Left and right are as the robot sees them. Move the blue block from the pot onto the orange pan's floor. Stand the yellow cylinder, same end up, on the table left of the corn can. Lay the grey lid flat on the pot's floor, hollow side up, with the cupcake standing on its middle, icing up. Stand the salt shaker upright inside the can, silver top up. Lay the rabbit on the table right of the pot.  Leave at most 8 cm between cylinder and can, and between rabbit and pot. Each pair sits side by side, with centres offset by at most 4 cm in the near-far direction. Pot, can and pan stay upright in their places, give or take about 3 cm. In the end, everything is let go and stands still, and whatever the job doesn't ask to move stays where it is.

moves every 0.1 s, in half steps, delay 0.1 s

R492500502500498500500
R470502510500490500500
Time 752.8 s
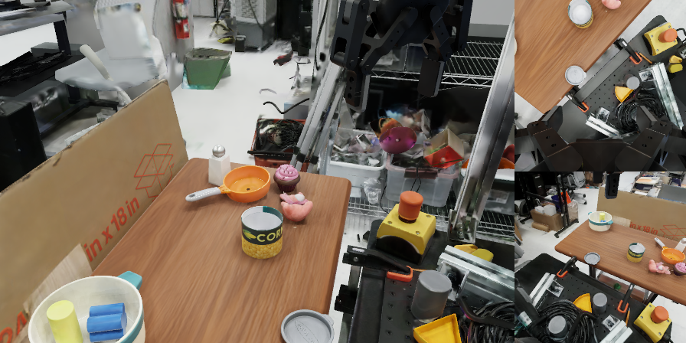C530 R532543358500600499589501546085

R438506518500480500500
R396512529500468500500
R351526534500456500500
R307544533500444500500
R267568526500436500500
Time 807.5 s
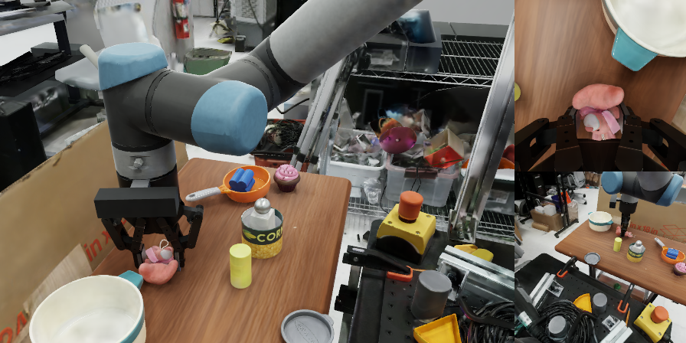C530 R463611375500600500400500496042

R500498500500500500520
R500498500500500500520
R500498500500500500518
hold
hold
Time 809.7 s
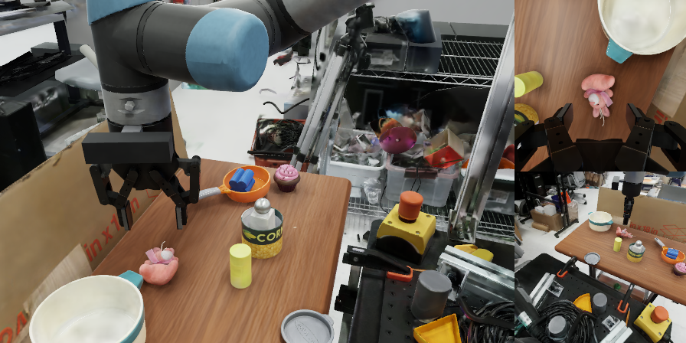C530 R463594375500600500400500496062

R504506498
hold
hold
hold
hold
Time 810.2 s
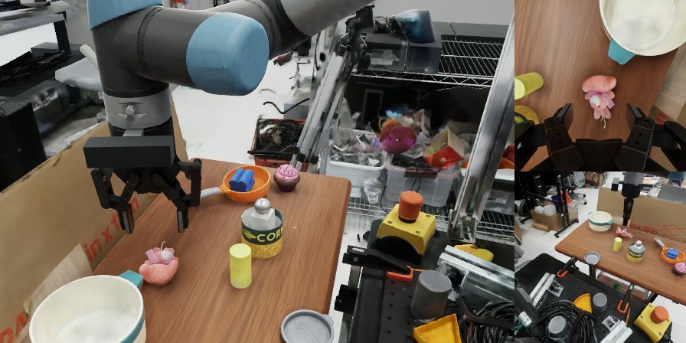C530 R463595375500600500400500496062

hold
R500496500500500500460
R500496500500500500460
R498496499500500500460
R497496501
R497496501502500501470
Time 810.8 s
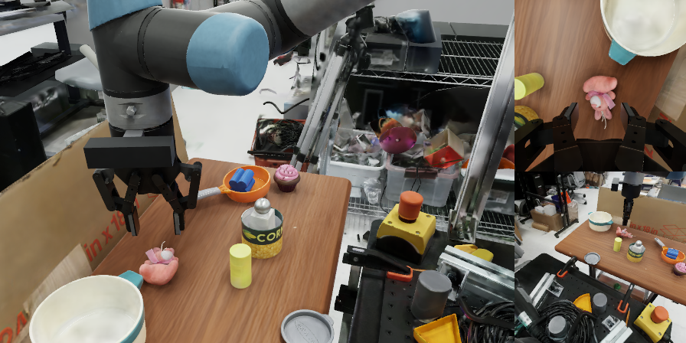C530 R464595375501600499400501496043

R497496501502500501484
R497496501
R497496501
hold
hold
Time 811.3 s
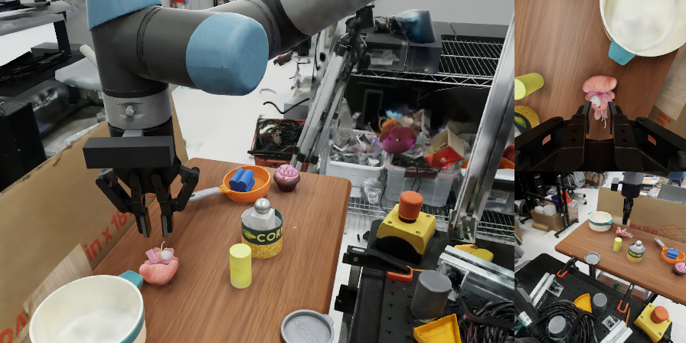C530 R463594375500600500400500496020

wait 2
R511502493
R540508473
R582516445
R631528411
R675538384
R704548366
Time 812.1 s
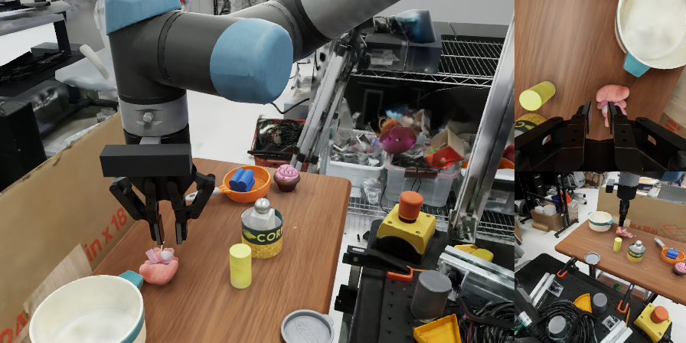C530 R473596368500600500400500496020

R665540392
R667544393
R653542405
R630538420
R595530443
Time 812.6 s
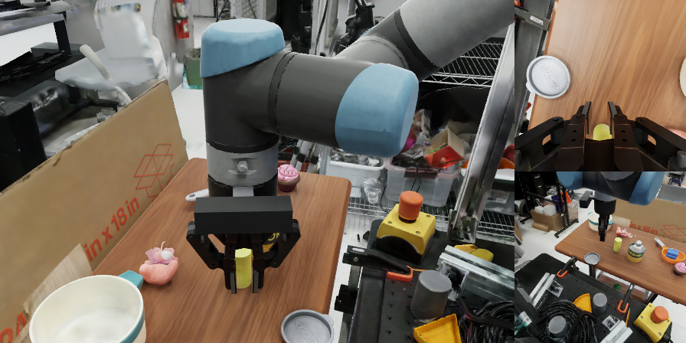C530 R498601352500600500400500496020

R561520464
R534514478
R519508488
R511506493
R508506495
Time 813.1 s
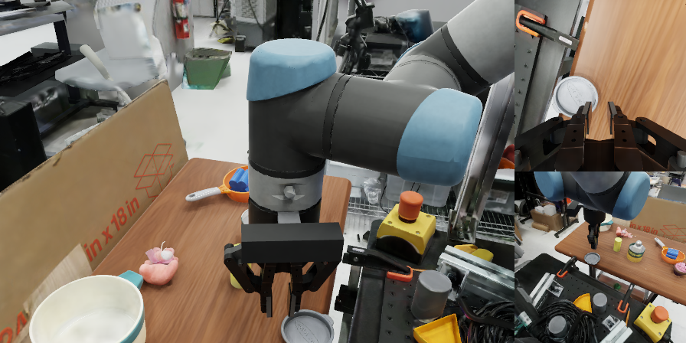C530 R505603348500600500400500496020

R507504497
R504504498
hold
hold
hold
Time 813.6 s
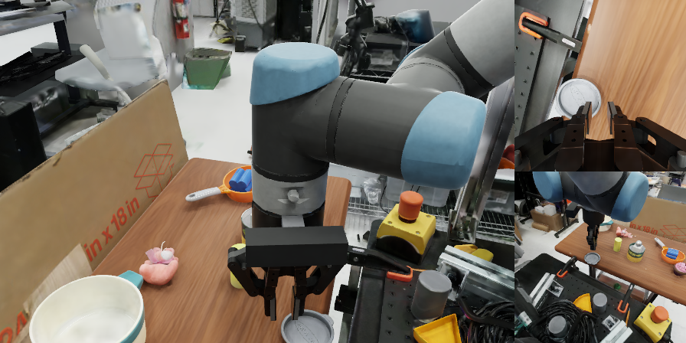C530 R506604347500600500400500496020

hold
R497516501
R497546501
R500562500
R500554500
R503540499
R503524499
R503514499
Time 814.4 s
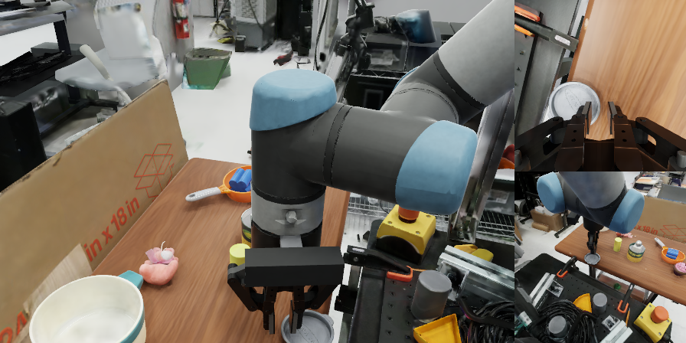C530 R506611347500600500400500496020

R500508500
R500504500
hold
hold
hold
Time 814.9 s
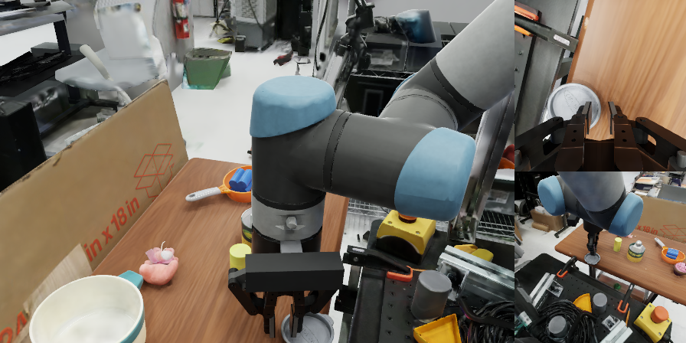C530 R506612347500600500400500496020

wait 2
R500498500500500500480
R500498500500500500480
R500498500500500500480
hold
R499498502499500502492
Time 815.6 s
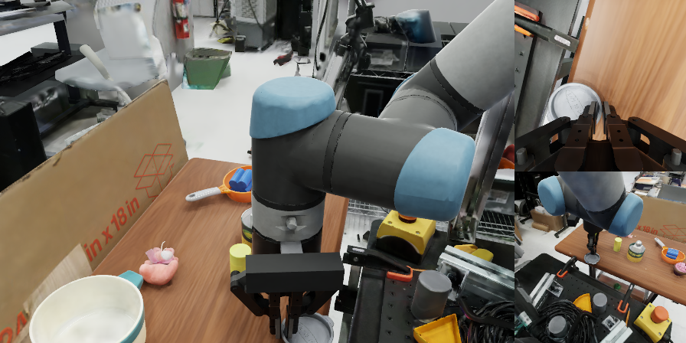C530 R506612347500600500400500496006

R499498502499500502494
R499498502499500502494
R499498502500500500494
hold
R500488500
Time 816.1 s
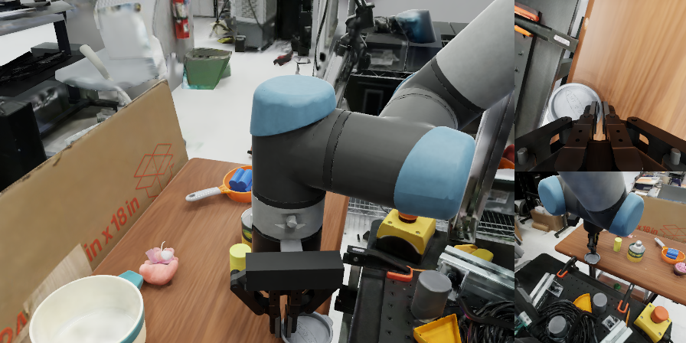C530 R506612347500600500400500496006

R500468500
R500458500
R500462500
R500474500
R500484500
R500492500
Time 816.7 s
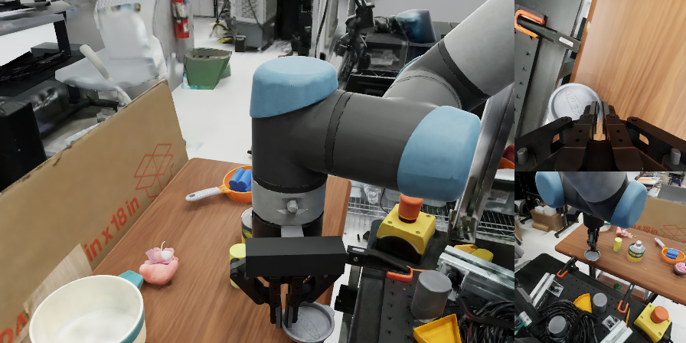C530 R506607347500600500400500496006

R500496500
hold
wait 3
R485496502
R445484506501500503494
R386466511500500507494
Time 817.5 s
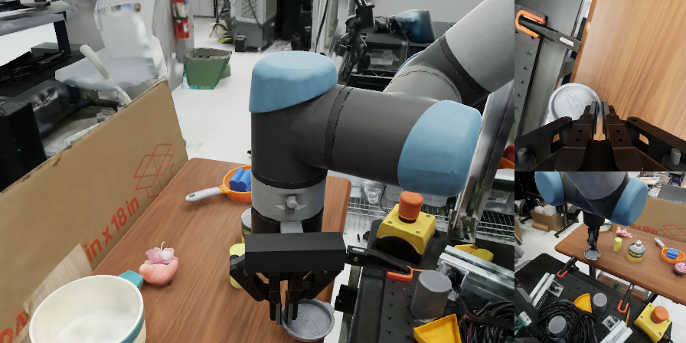C530 R505606348500600500400500496006

R322448512501500510494
R265432506500500512494
R305444502499500509494
R283438488498500511494
R275438474498500511494
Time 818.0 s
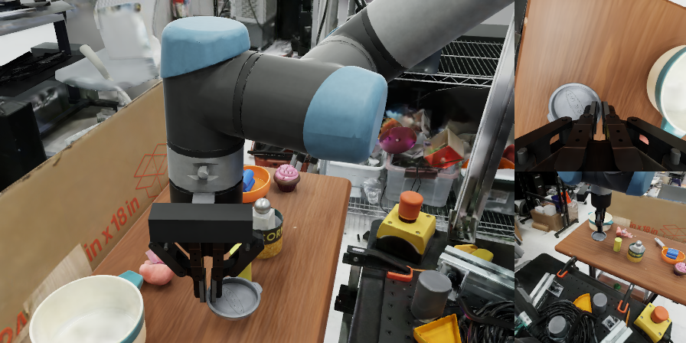C530 R478597349495600501400495496006

R268436463497500512494
R284442456497500512494
R328456460497500510494
R386474469499500506494
R432488480
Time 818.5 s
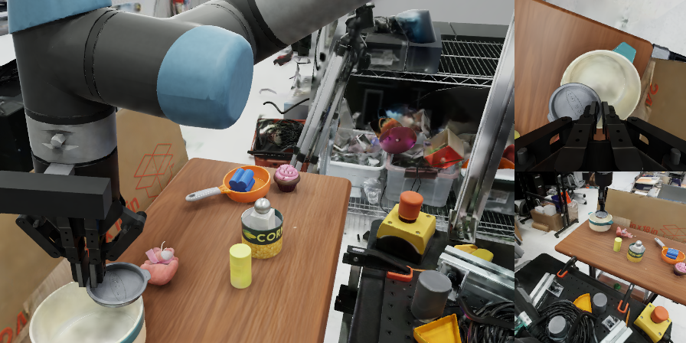C530 R449588345489599500401489496006

R465498488
R484504492
R493506496
R497506498
R498506499
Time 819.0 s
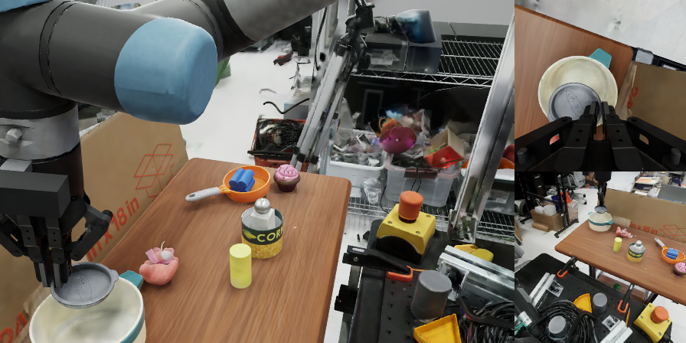C530 R443586343488599500401488496006

R500506500
R503504499
hold
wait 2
R499546502
R501630505
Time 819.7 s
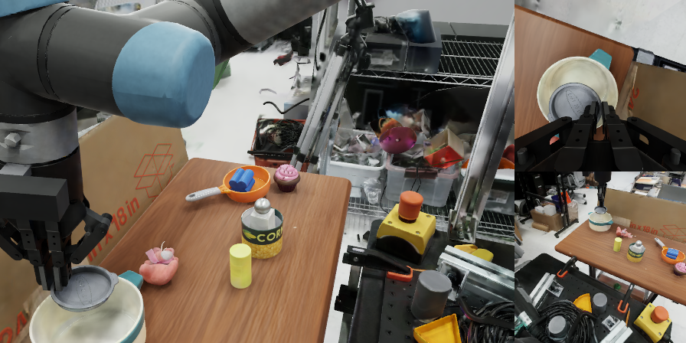C530 R443588343488599500401488496006

R504672505
R506652506
R507610504
R505564503
R502532504
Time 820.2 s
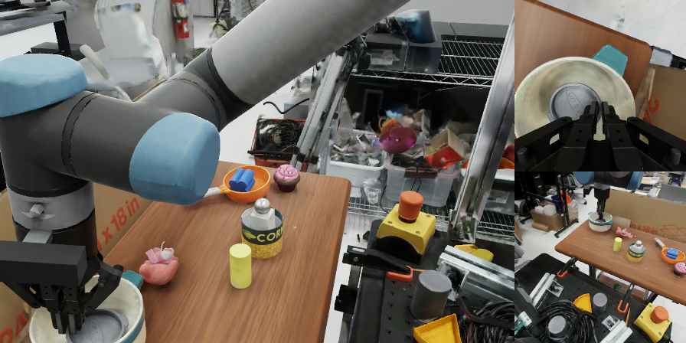C530 R443607343488599500401488496006

R502516504
R501506503
hold
hold
hold
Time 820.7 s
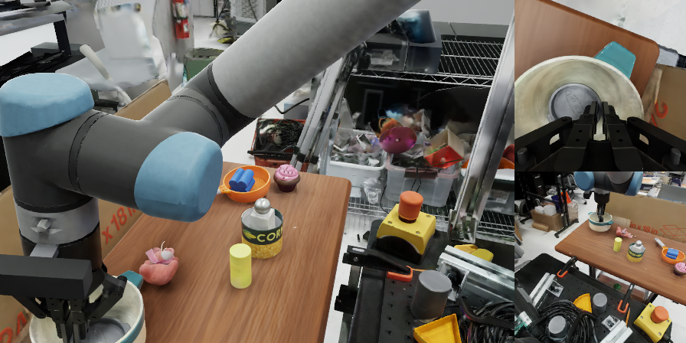C530 R443610343488599500401488496006

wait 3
R499496502
R497496501
R497496501
R497496501
R497496501499500502514
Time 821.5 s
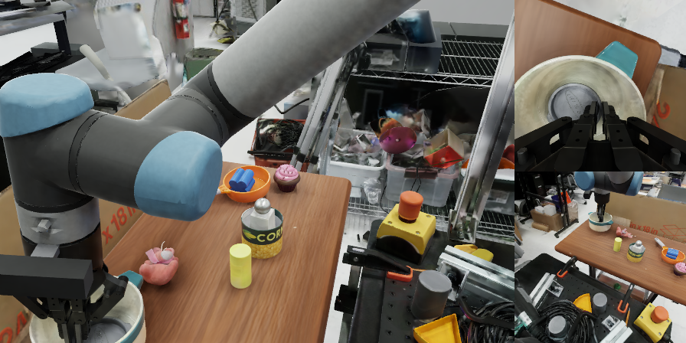C530 R443610343489599499401489496006

R497496501499500502505
R497496501500500500505
R499496502500500500505
R500496500
hold
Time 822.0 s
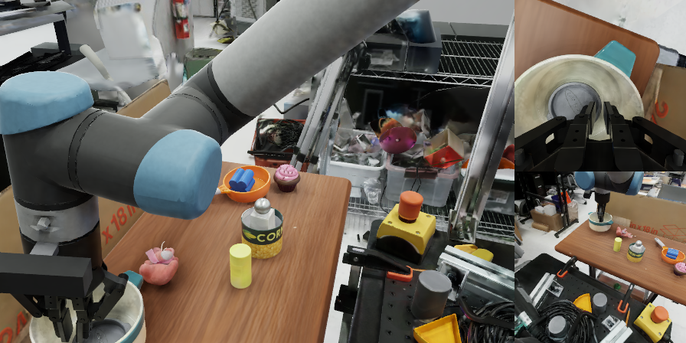C530 R443609344488599499401488496011

hold
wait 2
R500470500
R498410499
R500378500
R500392500
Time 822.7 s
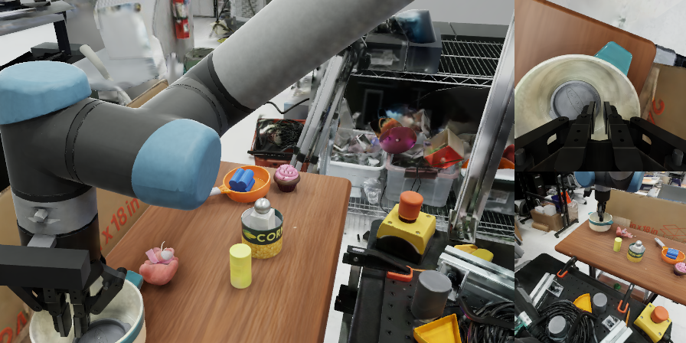C530 R443603344488599499401488496011

R501422498
R501454498
R500478500
R500492500
hold
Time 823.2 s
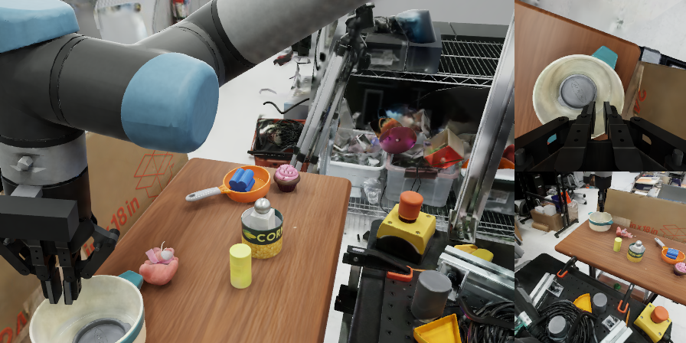C530 R443593344488599499401488496011

R498506499
R498508499
R498508499
R500510500
R500510500
R501508498
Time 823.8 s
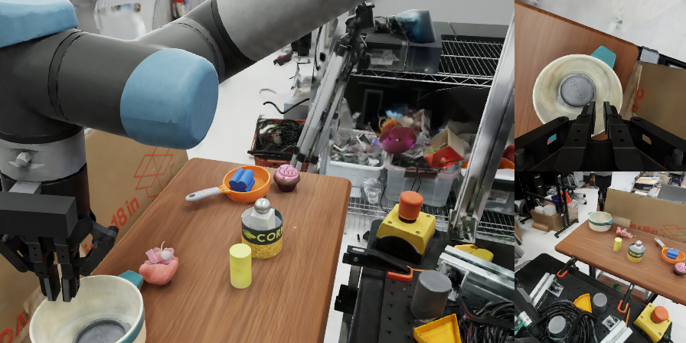C530 R443592344488599499401488496011

R503506499
R503504499
R503502499
hold
hold
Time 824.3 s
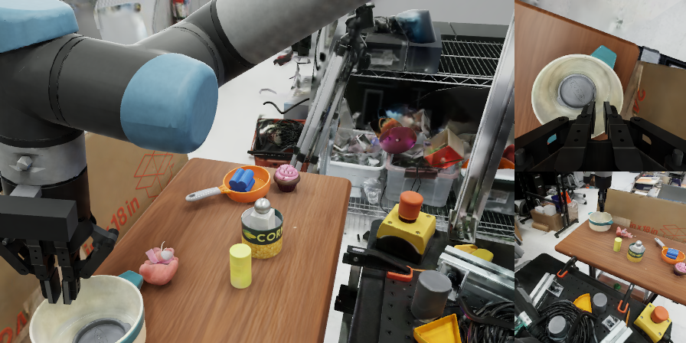C530 R443593344488599499401488496011

hold
R501500498500500500540
R500498500500500500540
R500498500500500500540
R500498500500500500540
R500498500500500500540
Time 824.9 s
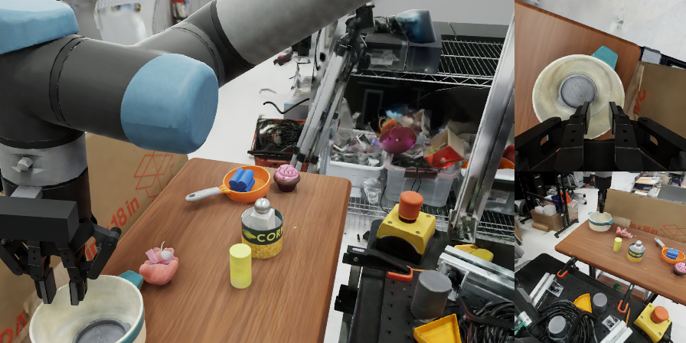C530 R443594344489599499401489497038

R500498500502500501531
R498498499501500503517
R498498499501500503517
R498498499499500502507
hold
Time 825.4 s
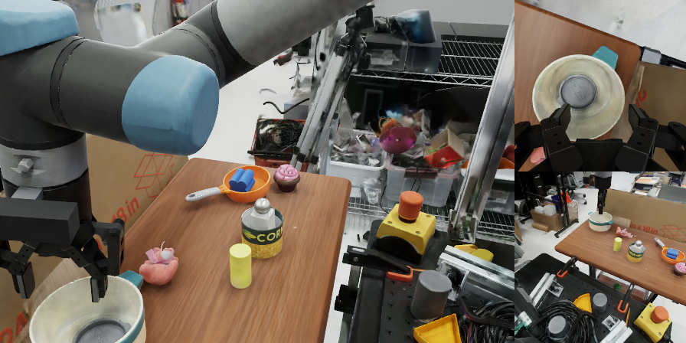C530 R443594343488599499401488496068

R505498519500504500500
R522500572499518497500
R551502648499538495500
R592506731498560492500
R584506705499554495500
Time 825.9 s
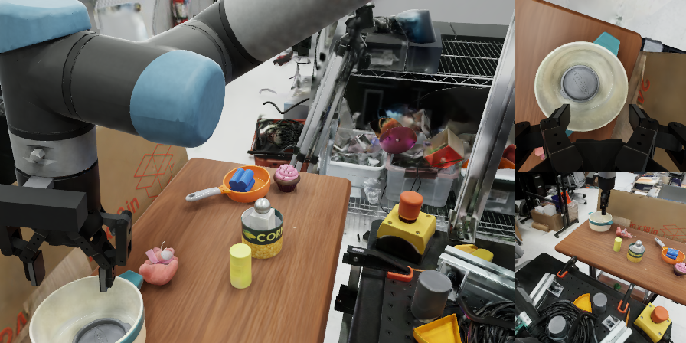C530 R446594354489599500401489506068

R623508754498568492500
R600508691499552495500
R643510735497568493500
R616508680497554493500
R665510718495570492500
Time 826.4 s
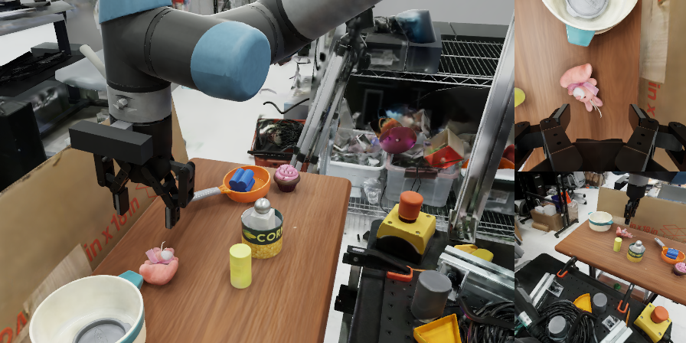C530 R463595387492600502407492537068

R631506665497554493500
R679508694495568492500
R641506646497554493500
R677508663495564492500
R697510661495568492500
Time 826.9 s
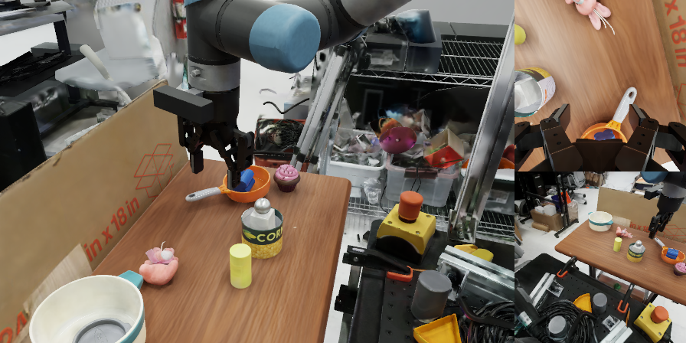C530 R485596414496600502423496564068

R662508626496556495500
R659508612496552495500
R626506581496542495500
R591506555498528496500
R559504533499518497500
